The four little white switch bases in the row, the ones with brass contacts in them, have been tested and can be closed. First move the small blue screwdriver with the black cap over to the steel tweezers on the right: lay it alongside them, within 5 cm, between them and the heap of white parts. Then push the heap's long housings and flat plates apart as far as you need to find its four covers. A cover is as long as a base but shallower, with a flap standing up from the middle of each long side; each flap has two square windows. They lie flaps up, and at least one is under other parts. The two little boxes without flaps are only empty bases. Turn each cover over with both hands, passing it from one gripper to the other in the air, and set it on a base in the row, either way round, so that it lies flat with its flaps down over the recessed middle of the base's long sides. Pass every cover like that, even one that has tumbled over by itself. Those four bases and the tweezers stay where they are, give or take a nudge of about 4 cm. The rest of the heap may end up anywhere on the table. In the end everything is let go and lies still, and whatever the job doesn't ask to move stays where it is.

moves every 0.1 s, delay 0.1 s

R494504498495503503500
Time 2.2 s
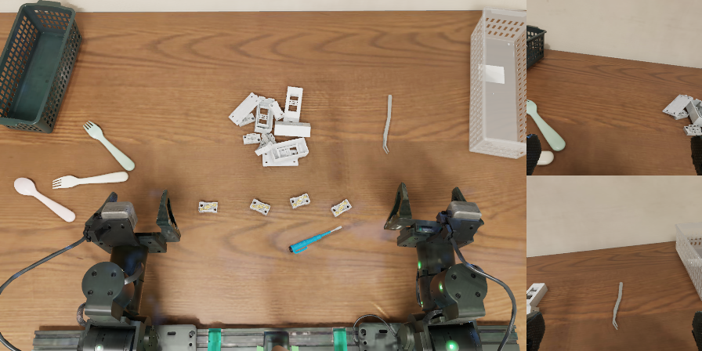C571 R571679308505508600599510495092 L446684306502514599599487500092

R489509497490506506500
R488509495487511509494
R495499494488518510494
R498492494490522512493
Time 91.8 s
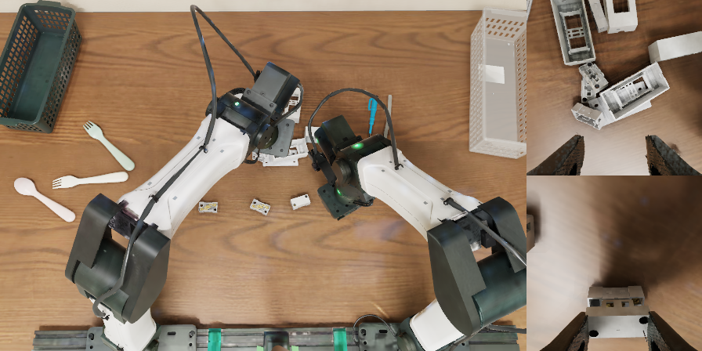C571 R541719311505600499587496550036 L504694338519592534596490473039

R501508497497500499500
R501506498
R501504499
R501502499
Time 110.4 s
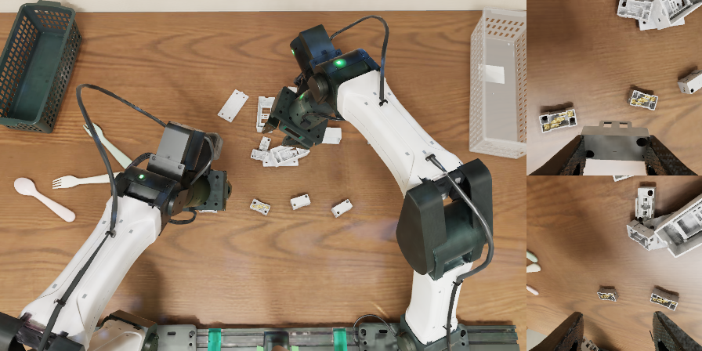C571 R505693337450586497582546465044 L480696312534589529594469485036

R500525523508502475494 L483520500487495519500
R500527525508502474494 L483521500487494519500
R499529526508503475500 L484521499487494518500
R500523523507503481500 L488515500491496513500
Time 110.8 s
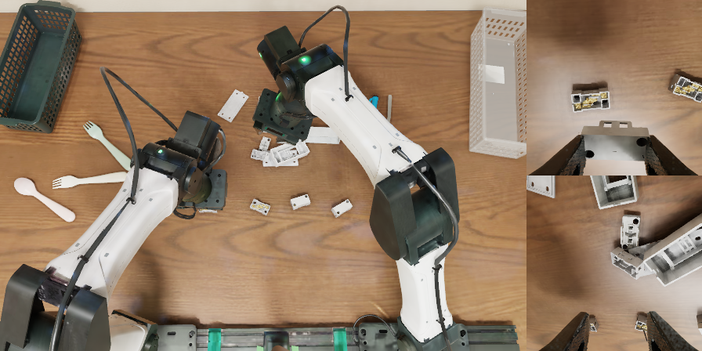C571 R502700341473596500592526470036 L474703310512598512599488494036

R501521521506504486500 L492514502495497509500
R501517521505504490500 L495513502497498507500
R499516520504503492500 L497515501497499506500
R498517516503503493500 L498514500497499505500
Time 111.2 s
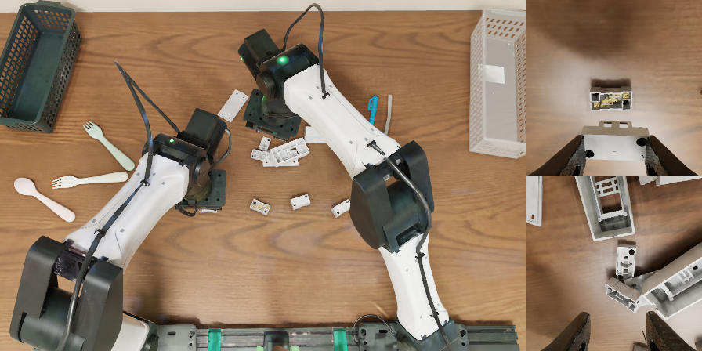C571 R502706346485599504594516471035 L471708310503600506600497497036

R497516513503503494500 L498512500498499504500
R497513512503503494500 L498512500498499503500
R497512512503502494500 L498512499498499503500
R497512512503502495500 L498513498497499503500
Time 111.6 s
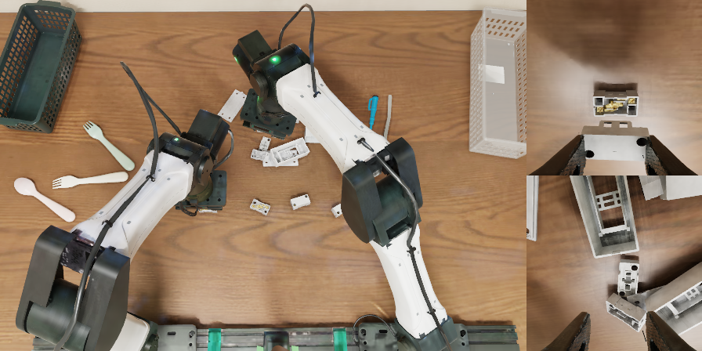C571 R501709348488599504595513471035 L471710311500600505600500498036

R497513512503502495500 L498514497497499503500
R498512510502503495500 L498513497497500503500
R499510508502503496500 L498511496497500503500
R500508507502503496500 L498509496497500503500
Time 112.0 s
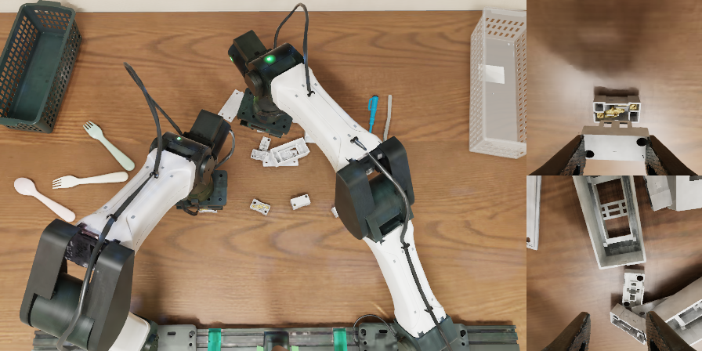C571 R500711349490599505595511471035 L471711311500600504600500499036

R500506507502502497500 L498508496498500502500
R500506507502502497500 L499508496498500502500
R500507507502502497500 L499508496498500502500
R501507504502502497500 L499507496498500502500
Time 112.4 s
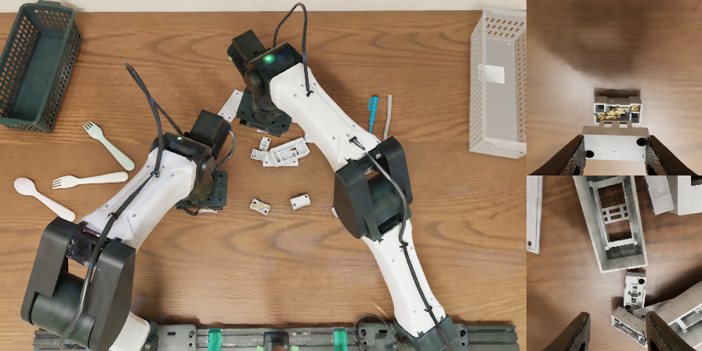C571 R500711350491599506595511471035 L471712311499600504600501499036

R501504503501502498500 L498506496
R500501502 L498504497
R500501502 L499503497
R500500501 L499501498
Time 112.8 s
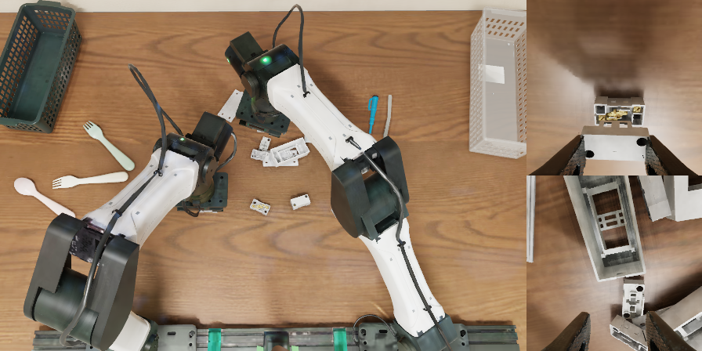C571 R500713351493600506595508469035 L471713310498600503600502499036

hold
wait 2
R500505496498501498506 L501504500
R501510491497502496506 L501508501
R501509491497502496500 L502511501
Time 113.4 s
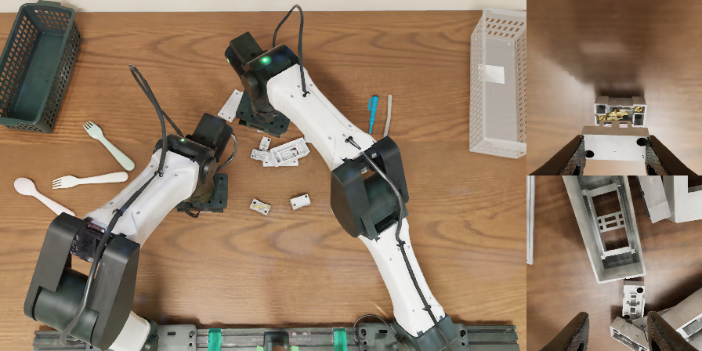C571 R500713351494600507595508468038 L471714310497600503600503499036

R502506492497501497500 L502512500
R505511493496501497500 L502507500
R506515493495501496500 L501503499
R506518493495500496500
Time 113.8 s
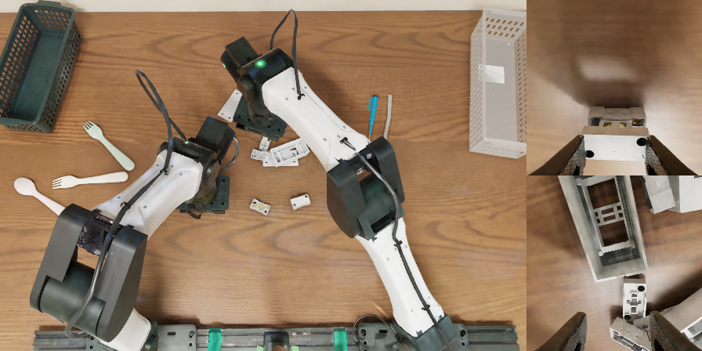C571 R500716349496600505594505467040 L471718310497600502600503498036

R505516494496500497500
R505511495497500497500
R505509494496500497500
R505512494496500497500
